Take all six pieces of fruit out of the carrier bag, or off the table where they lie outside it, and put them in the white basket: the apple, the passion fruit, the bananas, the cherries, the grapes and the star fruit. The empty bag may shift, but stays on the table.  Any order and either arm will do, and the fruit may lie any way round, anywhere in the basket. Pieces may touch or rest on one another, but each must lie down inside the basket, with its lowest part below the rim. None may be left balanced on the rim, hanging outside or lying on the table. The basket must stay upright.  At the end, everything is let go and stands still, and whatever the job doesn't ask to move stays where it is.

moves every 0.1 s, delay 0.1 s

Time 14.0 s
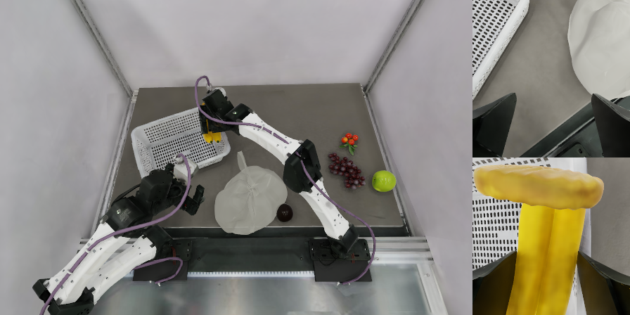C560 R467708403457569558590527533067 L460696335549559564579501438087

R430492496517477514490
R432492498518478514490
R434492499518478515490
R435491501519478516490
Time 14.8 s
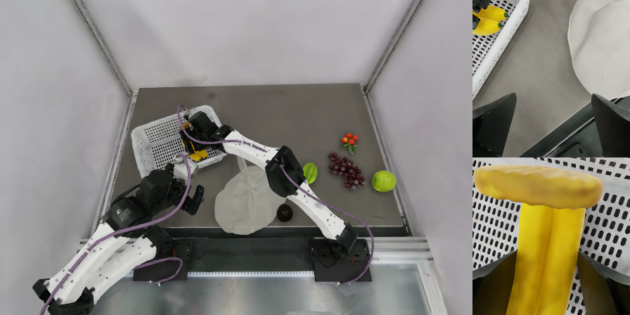C560 R447728396439565546574525563067 L460696335549559564579501438087

R454473507517485517490
R456475506516487517490
R459475504515488516490
R461473504514489516490
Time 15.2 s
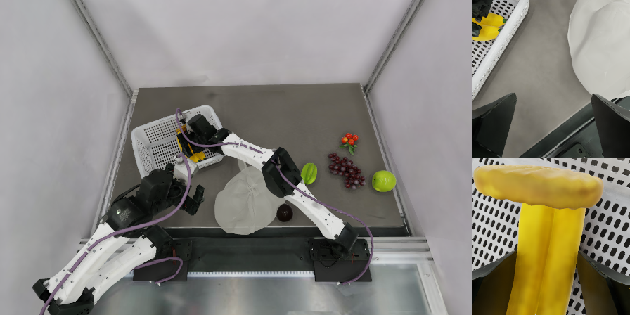C560 R443732396434561543567524570067 L460696335549559564579501438087

R464476503513490515490
R465478502512491514490
R467481502511492513490
R468483501510493512490
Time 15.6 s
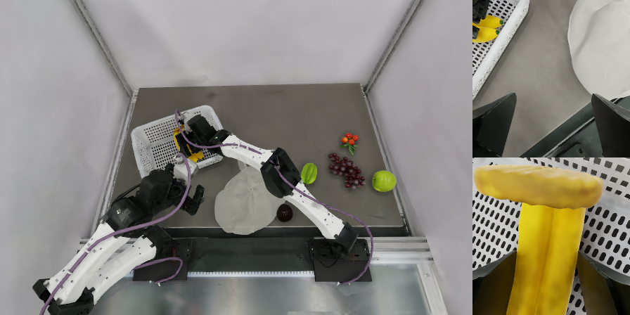C560 R440732397430558542564524573067 L460696335549559564579501438087

R469485500509494511490
R471485500509494511490
R473485499508494510490
R474485499508494510490
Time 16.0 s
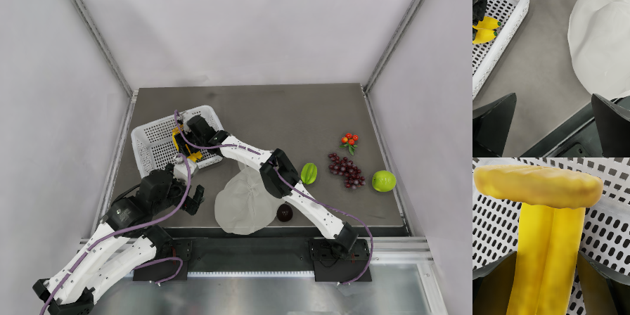C560 R439732397429556543563524574067 L460696335549559564579501438087

R474485499508494510490
R474485499508494510521
R475485499508494510521
R477486498507495509519
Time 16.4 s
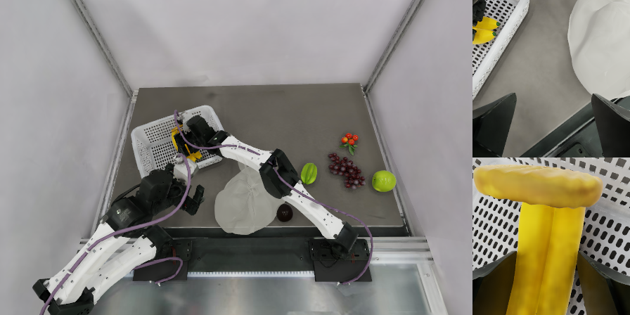C560 R437733397428554542562524575076 L460696335549559564579501438087

R482482500506496508500
R488482503505498507500
R493483506504500505500
R497484507503501504500
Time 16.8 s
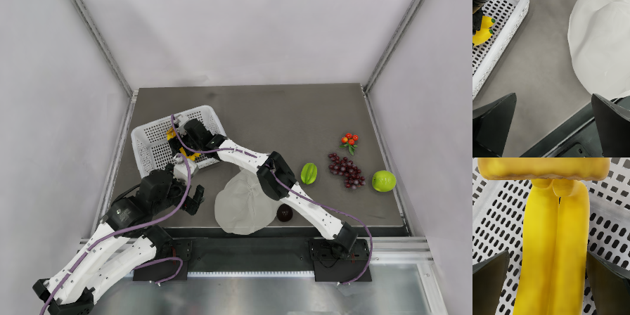C560 R433732395423550540557524579086 L460696335549559564579501438087

R499486506502501503500
R500490505
R501494503
R502495503
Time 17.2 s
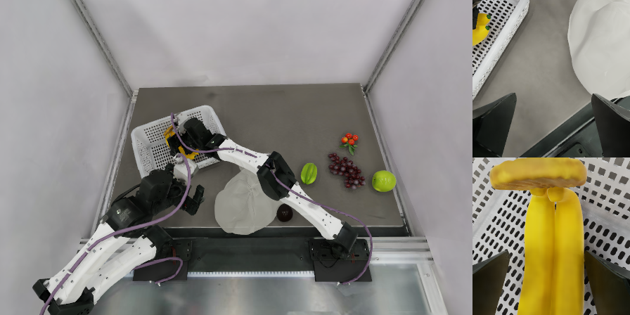C560 R432730396422547541556524579086 L460696335549559564579501438087

R502496503
R502496502
R502497502
R501497501
R501497500
R501497500
R501498500
R501498500
R501498499
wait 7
R503493500
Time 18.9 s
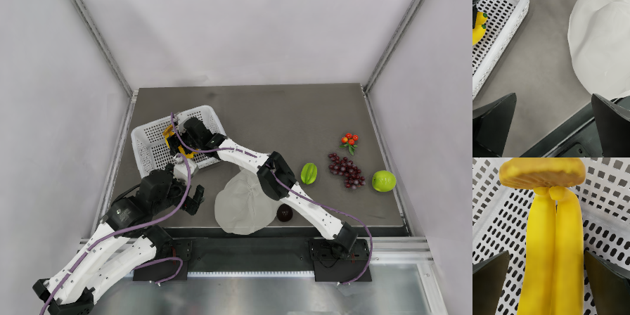C560 R431729396422547541556524579086 L460696335549559564579501438087

R505486500
R509477501500502499500
R513470501500504499500
R521465502499508498486
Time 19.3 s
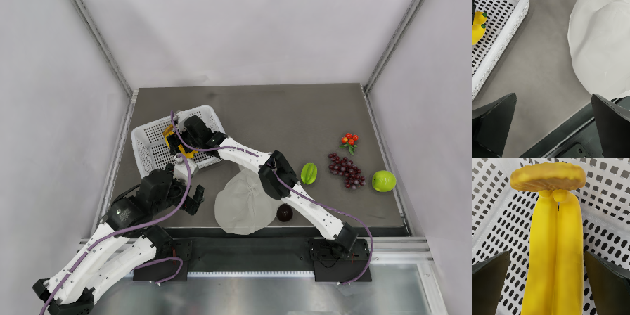C560 R432725396422547541556524579086 L460696335549559564579501438087

R529463503499511497486
R535467505498513496489
R539471507498513496500
R541479509497514495500
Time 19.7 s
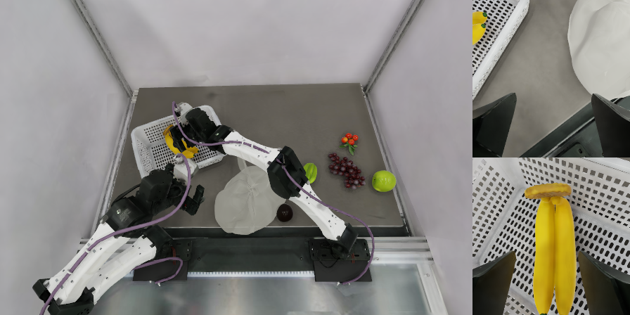C560 R439712395425548547562523575072 L460696335549559564579501438087

R544486509497514495500
R545491508496514494500
R546493506496514494500
R545491507497514495500
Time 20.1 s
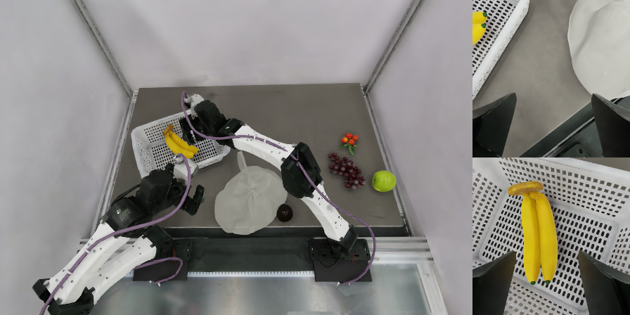C560 R452703396433551554571522567072 L460696335549559564579501438087

R546492506497514495500
R547494507497514495500
R548496507497514495500
R549499507497514495500
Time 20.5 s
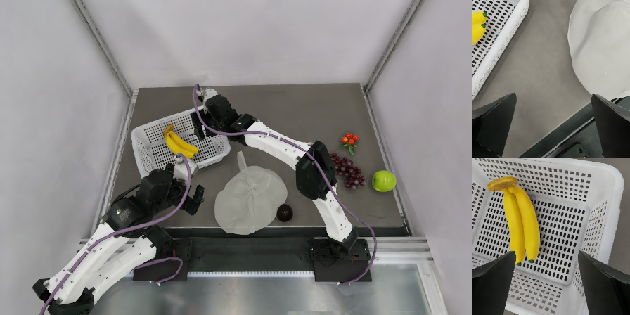C560 R465697397441553560578521559072 L460696335549559564579501438087

R549501506497514495500
R549502506496514495500
R549503506496514495500
R550505506496514495500
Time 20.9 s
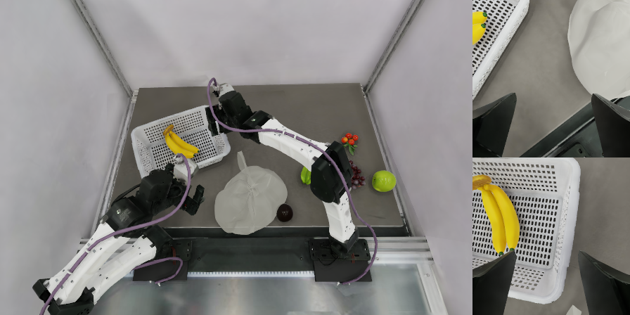C560 R479693398449555566585520549072 L460696335549559564579501438087

R551508506496514494500
R550510505496514494500
R550510505496514494500
R550511505496514494500
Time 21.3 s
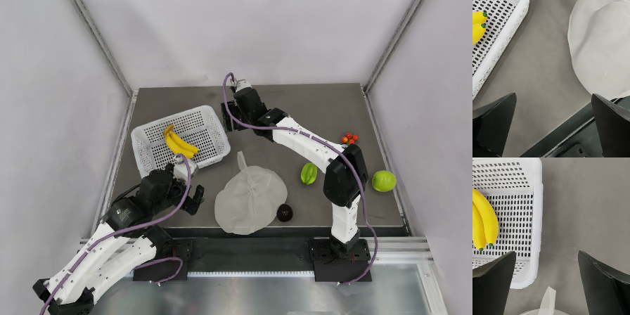C560 R493691399459558571591518538072 L460696335549559564579501438087

R551512505496514494500
R551513505496514494500
R551514505496514494500
R550514505496514495500
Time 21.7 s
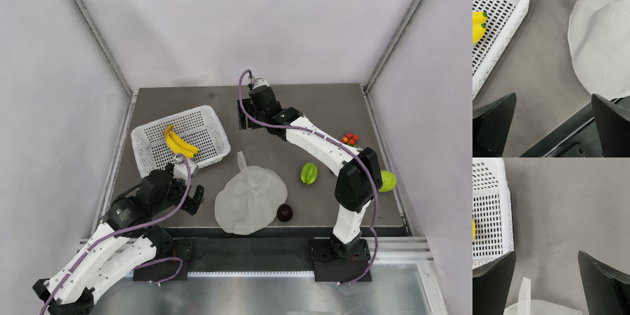C560 R508690400469560574595516526072 L460696335549559564579501438087

R550514505496514495500
R550515504496514495500
R550516504496514494500
R550517504495514494500
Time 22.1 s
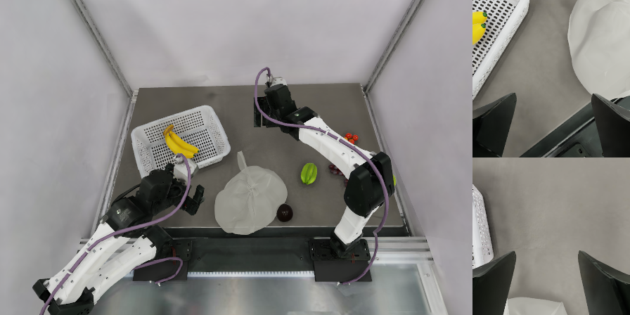C560 R523690401479561576598515515072 L460696335549559564579501438087

R550517504495514494500
R551518504495513495500
R551519502495513495500
R550519502495513495500
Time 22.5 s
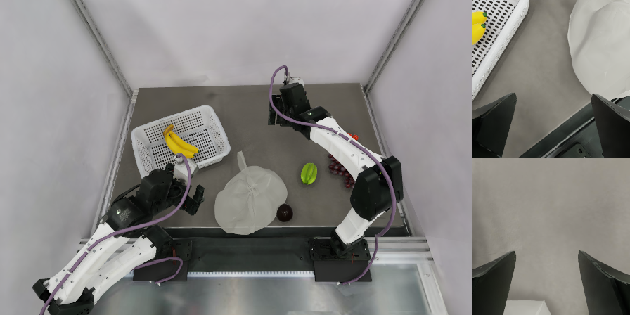C560 R537691403490563577599512502072 L460696335549559564579501438087

R549518503495513494500
R549519503494513494500
R550520502494513494500
R551521501494513494500
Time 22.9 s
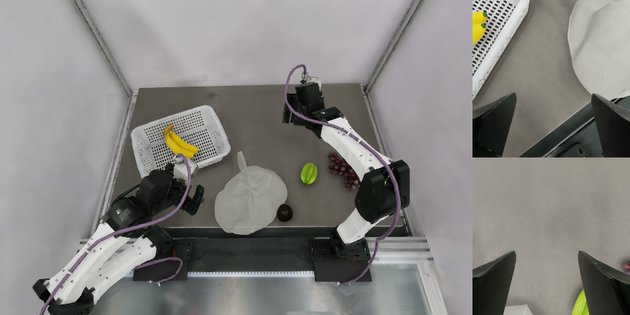C560 R552693404501564577599511490072 L460696335549559564579501438087

R550522500494512495500
R550521501494512495500
R549521502494512495500
R549521502494511494500
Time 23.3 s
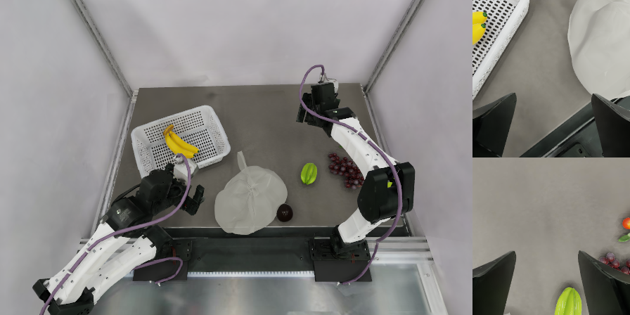C560 R566696404512566574597509477072 L460696335549559564579501438087

R548522502494511494500
R548524502494511494500
R549526502494511494500
R548528503494511494500
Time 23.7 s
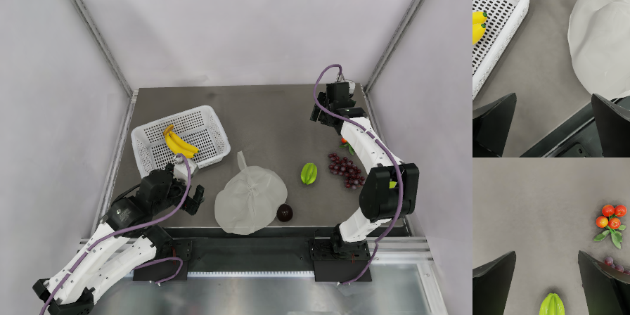C560 R580697404522567571593507465072 L460696335549559564579501438087

R548531505493511494500
R547534507493511494500
R547538507492511494500
R534534506493507495500
